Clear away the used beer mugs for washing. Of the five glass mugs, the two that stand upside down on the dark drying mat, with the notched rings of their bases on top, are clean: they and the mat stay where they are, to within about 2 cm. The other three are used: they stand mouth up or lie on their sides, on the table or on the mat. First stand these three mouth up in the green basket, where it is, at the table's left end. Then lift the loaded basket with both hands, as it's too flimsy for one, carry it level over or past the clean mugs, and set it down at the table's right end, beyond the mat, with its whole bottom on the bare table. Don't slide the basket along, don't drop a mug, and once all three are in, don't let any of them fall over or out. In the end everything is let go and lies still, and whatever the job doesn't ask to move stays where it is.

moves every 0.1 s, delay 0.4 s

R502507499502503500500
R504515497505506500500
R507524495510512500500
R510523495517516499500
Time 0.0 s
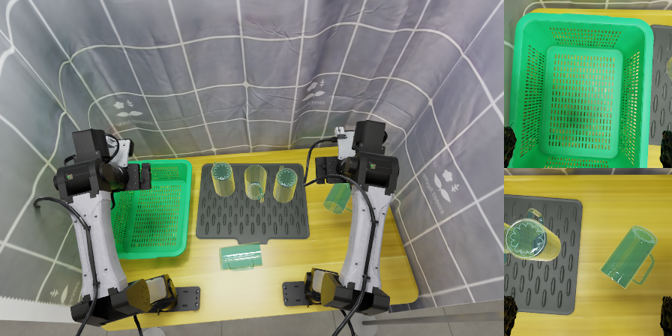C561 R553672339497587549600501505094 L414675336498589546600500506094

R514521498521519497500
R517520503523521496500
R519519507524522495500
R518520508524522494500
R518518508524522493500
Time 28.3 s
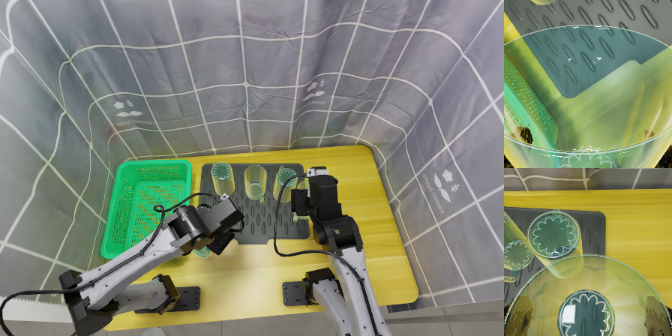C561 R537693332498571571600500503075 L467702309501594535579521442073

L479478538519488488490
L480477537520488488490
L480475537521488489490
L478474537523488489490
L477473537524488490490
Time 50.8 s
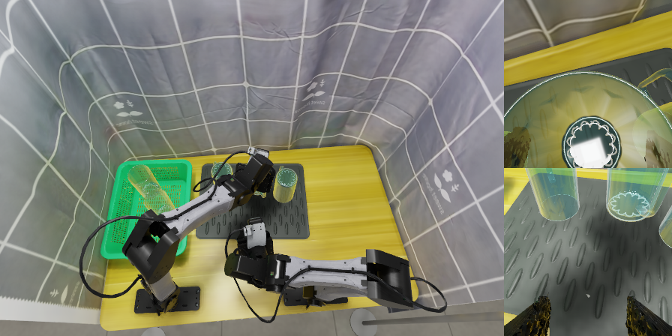C561 R494722313482553583598503519051 L502711362520571567596500471075

L461463464497488507490
L456469461498489506490
L453470459501489504490
L452467459504490502490
L451474458505490501490
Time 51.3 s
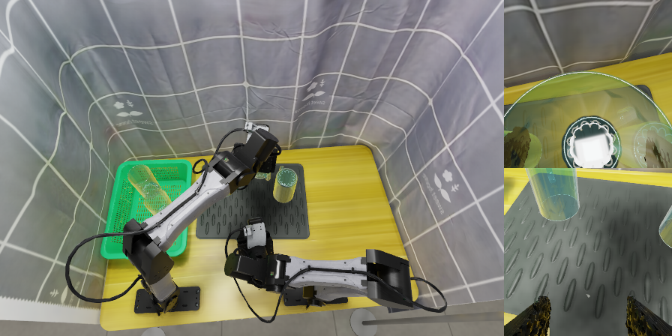C561 R494722313482553583598503519051 L500684361517571569598497480075

L452483459504490502490
L454489461503490503490
L454490464503490503490
L453489465504490503490
L451489466504490502490
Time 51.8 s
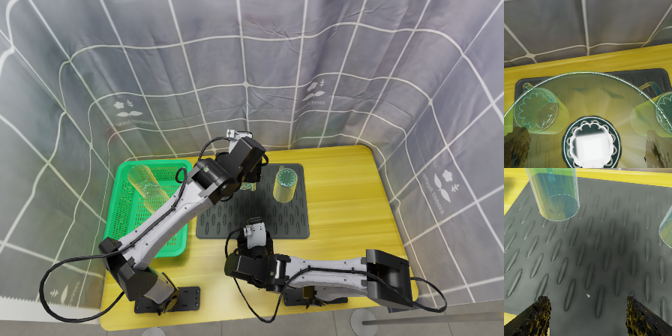C561 R494722313482553583598503519051 L487678349510573568599499487075

L449489467504490502490
L449490468504490503490
L446492471504490503490
L445493473504490504490
L442494475503489504490
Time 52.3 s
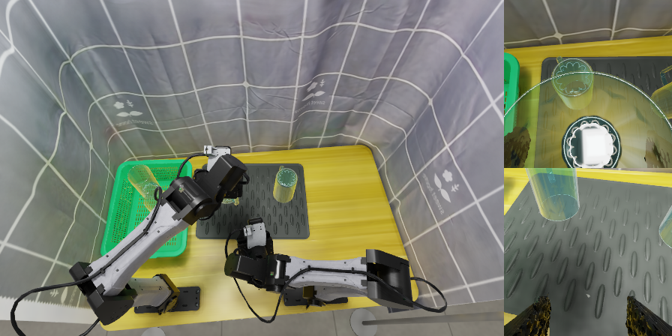C561 R494722313482553583598503519051 L474677337505573568600499494075

L442494476503489504490
L442495478503490505490
L444497478502492505490
L446498479501494505490
L449499479500496504490
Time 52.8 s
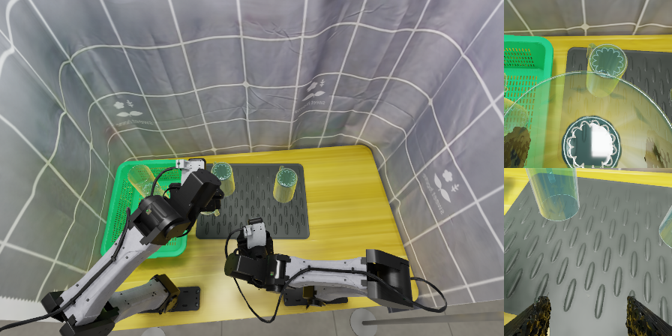C561 R494722313482553583598503519051 L459676328501572569600497502075

L452501480499497504490
L456501480499499504490
L460503482499501504490
L463503483500502503490
L467505486501503502490
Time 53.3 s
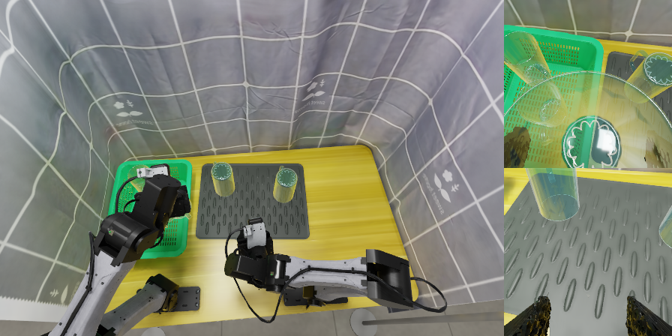C561 R494722313482553583598503519051 L438674324490571570599498516075

L471504489502505502490
L476509493504507502490
L480512496505507502490
L493507499506509503490
L499506502506509504490
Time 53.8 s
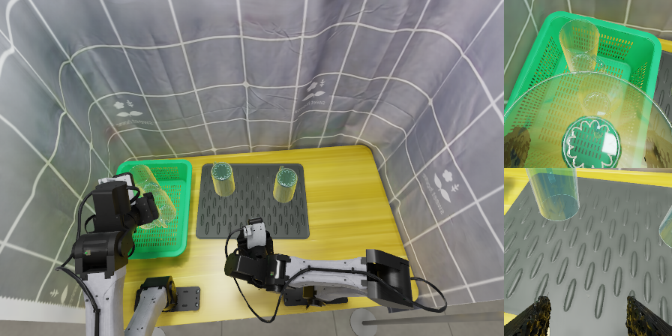C561 R494722313482553583598503519051 L417677318480574565595500530075

L502507504507508504490
L499511501507504504490
L498506500506502504490
L500502502506502504490
L501500503506502504490
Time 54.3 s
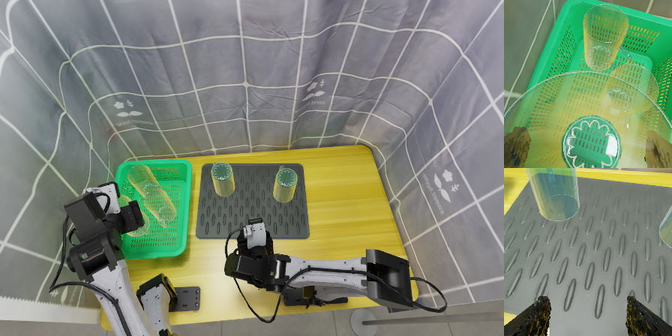C561 R494722313482553583598503519051 L408685316481575563596499530075

L502502502506501503490
L502501501506500503490
L502500501506500503490
L502499501505500503490
L502500501505500503490
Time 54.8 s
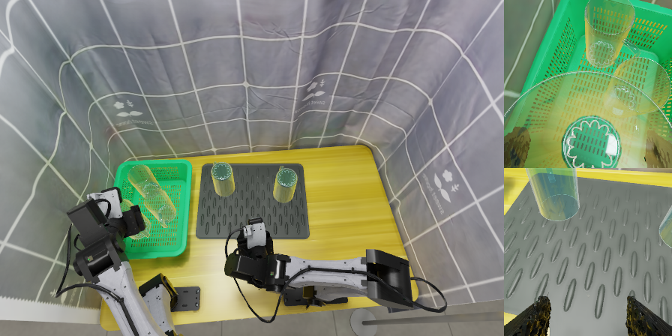C561 R494722313482553583598503519051 L406692315482575564596499529075

L501499501505499503490
L501497500505499503490
L501494500505499503490
L501492500505499503490
L501493500504499503490
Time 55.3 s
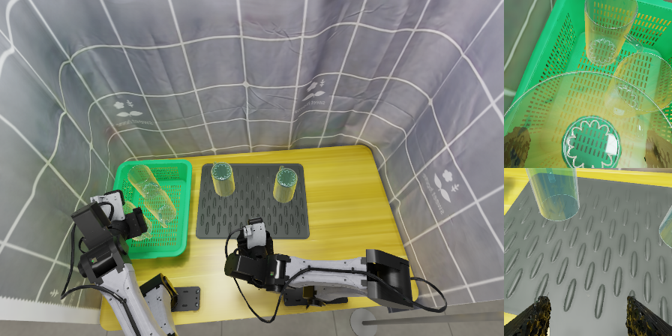C561 R494722313482553583598503519051 L406695315481574564596499529075

L501494500504499502490
L500495500503499502490
L499497500
hold
hold
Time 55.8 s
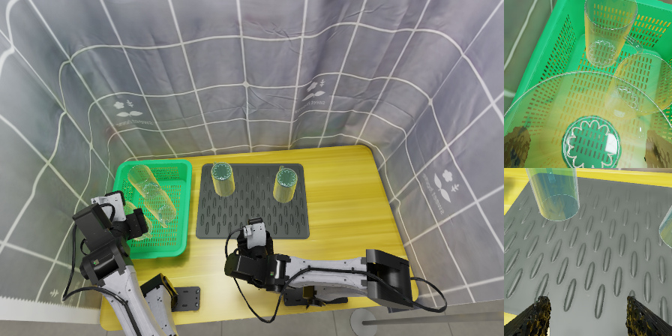C561 R494722313482553583598503519051 L407695316481573566596499529075

hold
hold
hold
hold
hold
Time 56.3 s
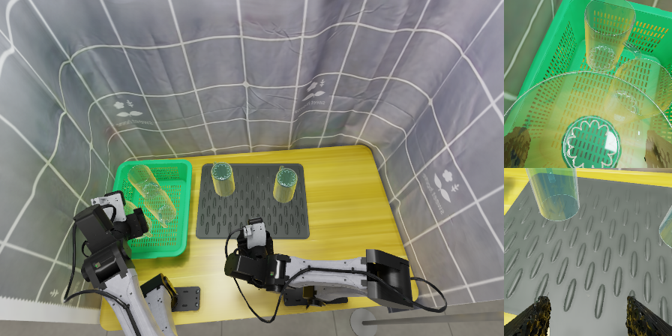C561 R494722313482553583598503519051 L407694316479571567596500530075

L500507500
L500514500
L500527500500500501490
L500533500500500502490
L499537501501500503490
L498536502502500503490
L496533504503500503490
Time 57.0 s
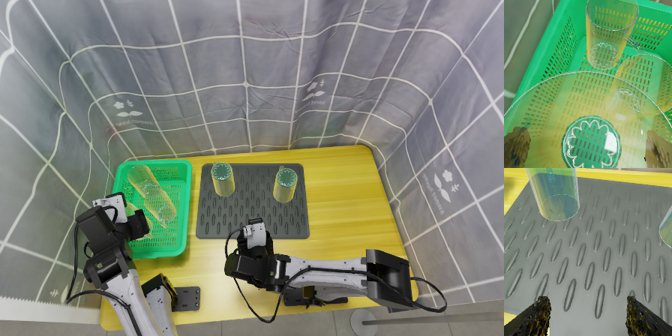C561 R494722313482553583598503519051 L407697315479571567595500530075

L496530505503500502490
R494498503499501500500 L496520505503500503490
R487496505 L496514505503500502490
R475491509497502500500 L496506505503500503490
R466485513496503502500 L496504504503500502490
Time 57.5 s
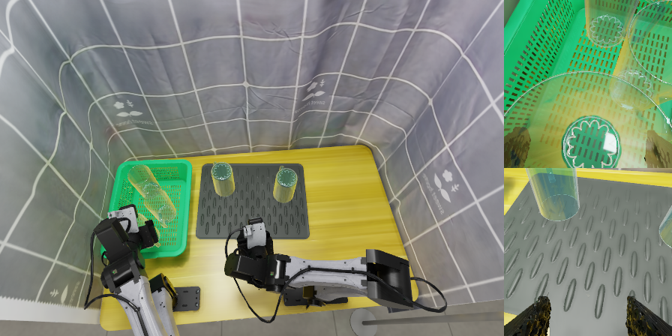C561 R494722313482553583598503519051 L408715314479572566596501530075

R462483515496503502500 L497501503
R463486514495503501500 L498499502
R465488513495503500500 L498498502501500501515
R467489513494503499500 L498498501501500501515
R469490513494504498500 L499494497500500501513
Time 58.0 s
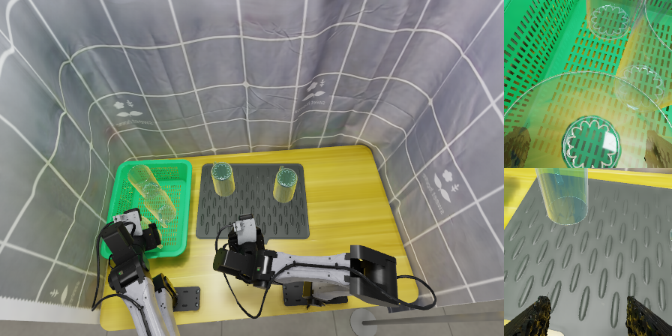C561 R486720316485555582598502517051 L407722315478571567595502530075

R471492513494504497500 L501491492
R471493513493505497500 L504481486
R473494512493505497500 L505471479
R474495512493505497500 L499462485498502500500
R477496511493505496500 L496462492497506499500
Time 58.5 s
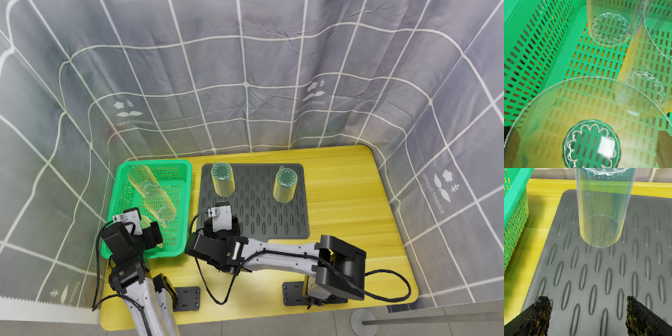C561 R469714322486558580599504514051 L407721316477569569595503530089

R486499508494504496500 L499476498495508498500
R485501508494505496500 L496486508494510498500
R482501509493505496500 L493491516495512499500
R474504512493506496500 L486489523497512500500
R474509513493506496500 L479485529500511503500
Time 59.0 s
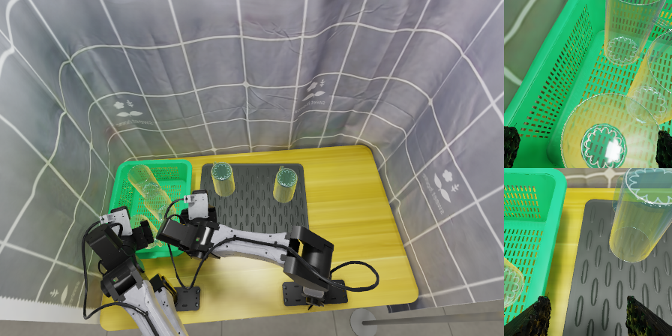C561 R454710328489562578599505510051 L402707312470565570594506534089

R486522509494505495500 L476481533502511505491
R497533505495503495500 L475478535504511507491
R505528501495503495500 L473477536504511507486
R507519501496502497500 L473479535504511507490
R506514501497502498500 L473481535505511507486
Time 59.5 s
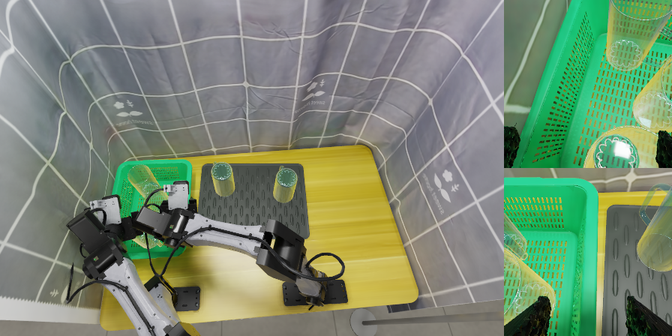C561 R441709333491565576600506506051 L396705319477571567597507525087

R506511501498503498500 L472483535505511507491
R506510501498502498500 L475495532504511506487
R506510501498502498500 L478504528504511506491
R506510501498502498500 L487514518504510506492
R505509501498502498500 L493517511504509505500
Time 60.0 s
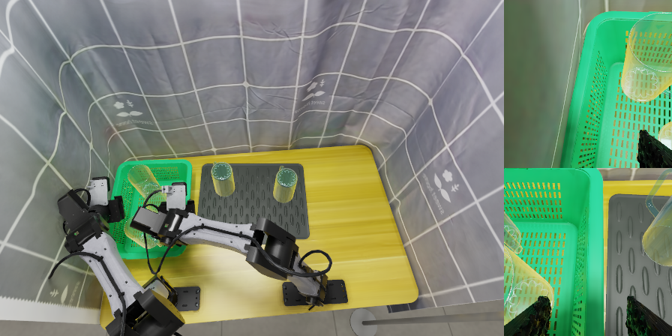C561 R440714333494567574600503505051 L386702332479569569598513516064

R503507500 L499522505503509503500
R502504499 L501520503501508501500
R502501499 L501518502501506500500
R501499499 L501516502501505500500
R501498499 L502518501500504498500
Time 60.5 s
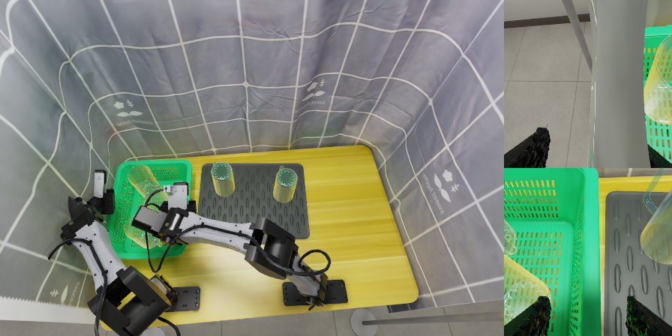C561 R441716334495568573600503503051 L379705340480565573597521509050

L502517500499504498500
L502516500499504497500
R499498500 L502517499499504497500
R499498500 L503518499499503497500
R499498500 L503516499499503497500
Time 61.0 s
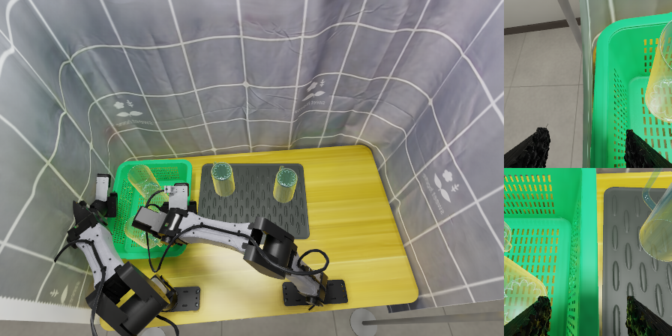C561 R441717334496569572600502503051 L379710341480563575597524506050

R499498500 L503513499499503497500
R499498500 L502509500499503497500
R499498500 L503510499499503497500
R499498500 L504511498499503496500
R499498500 L504511498498503496500
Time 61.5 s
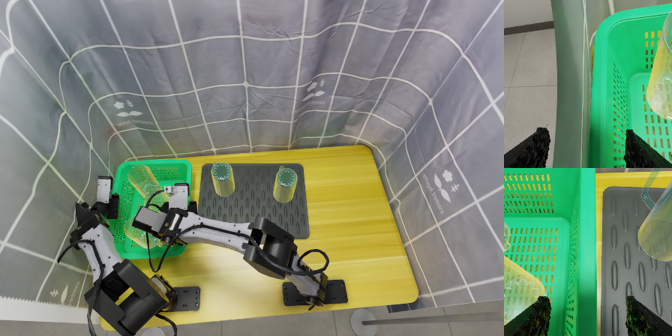C561 R441717334497569572600502503051 L379713341480563575597524506050

R499498500 L504509498498503496500
R499498500 L503505499499502498500
R499498500 L503503498
R499498500 L502502498
R499498500 L502502498
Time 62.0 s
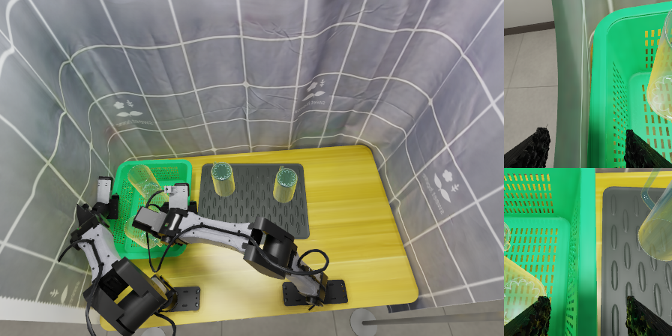C561 R441717334497569572600502503051 L379715341481563575597523505050

R499498500 L502502498
R499498500 L502502498
R499498500 L501502498
L501502499
R500498501
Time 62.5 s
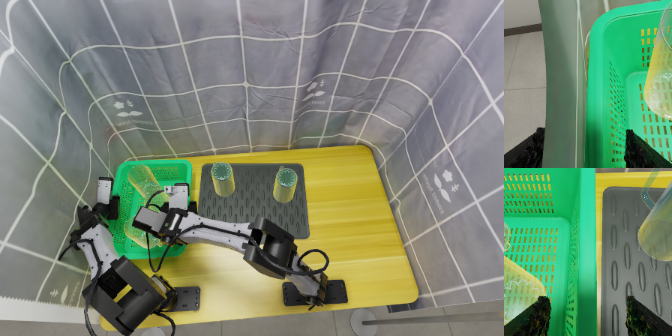C561 R441717334497569572600502503051 L379715341483563576597523503050

hold
hold
R499498500
R499504500 L500505500
R499509500 L499510500
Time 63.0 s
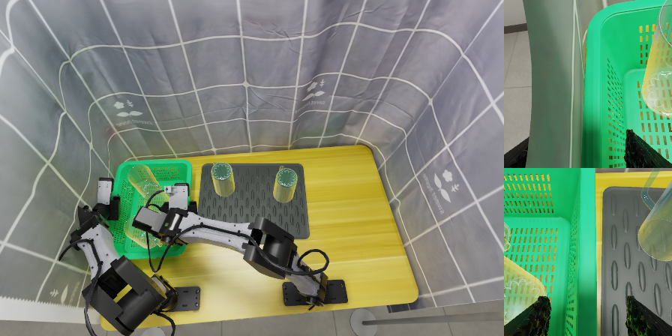C561 R441717334497569572600502503051 L379716340484564575598522503050

R499520501 L499519501
R499531501 L496524504
R499537501 L493523505502500502500
R497537501 L491517507503500504500
R496531501 L490506508505500505500
R497526501 L490501508505500506500
R498520501 L491497507505500505500
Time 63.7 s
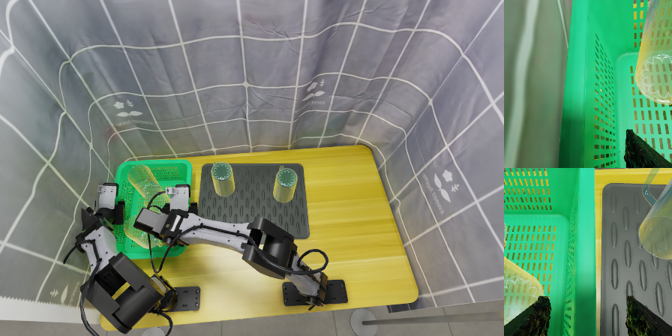C561 R442720334497569572600502503051 L382724339486567573598518502050

R499517501 L491495506504500504500
R499517500 L493496505503500503500
R500517500 L494497504503500503500
R501515499 L495497504502500503500
R501509500 L495497504502500503500
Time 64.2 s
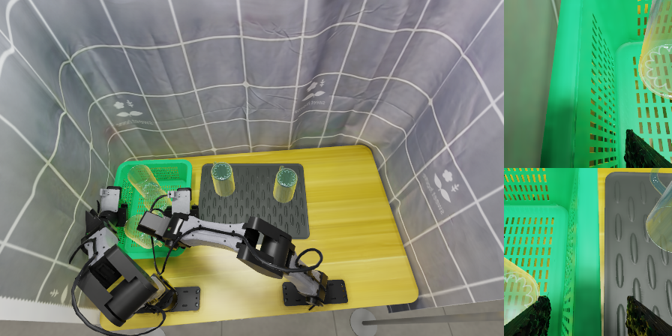C561 R441725334496569573600503503051 L381729339486566573598519502050

L496498503
L497498502
R499499499500500500460 L498499501501500501460
R500499499500500499460 L499499501500500501460
R500499500500500500476 L499500500500500500476
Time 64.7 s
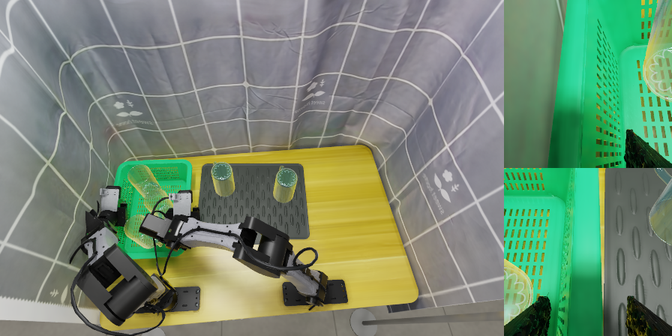C561 R441730334497569572600501503051 L380729340485565574598520503050

R503502500500500499487 L500501500499501501480
R502502499500500498487 L500501500499501501480
R502502499500500498487 L500501500499501501480
R502499499 L500498500
R503497500 L500496500
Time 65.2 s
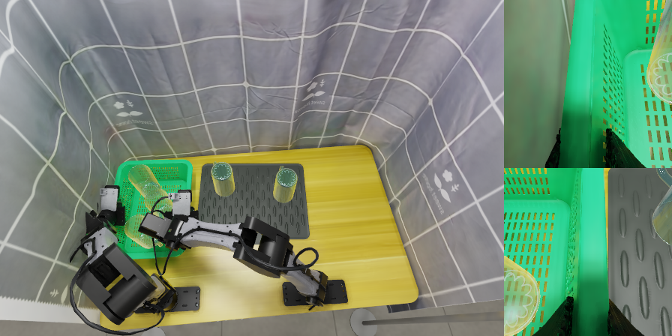C561 R441729334496568573600503503020 L379728340484564575598520503026

R503491500 L500490500
R503486500 L500484500
R506475499 L503474500
R508464500 L506464499
R511456500 L508456499501501503490
R513448501502498498490 L511450501502502504490
R513452503504498497490 L511455505504503504490
R511459505505499497490 L509463508505504504490
